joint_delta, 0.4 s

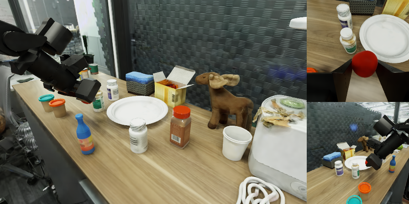R joints 14 103 67 -14 0 0, 452 112 88, 62 16 -77, 24 -97 0, 38. Camera 252 -370 308, 65 62 -45, 69 -72 -1

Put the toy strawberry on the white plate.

R447590749339502503493
